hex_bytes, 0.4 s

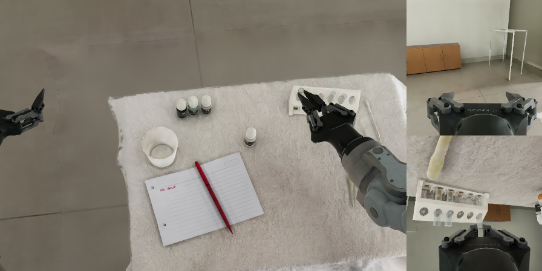R 198 888 515, -40 35 85, -90 0 -43, 11. L -359 862 523, 15 27 95, 99 2 -16, 102. Camera 957, 0 90 43, 100 0 0

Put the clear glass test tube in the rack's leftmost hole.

81F80080A800800800FFF800800800800800800000
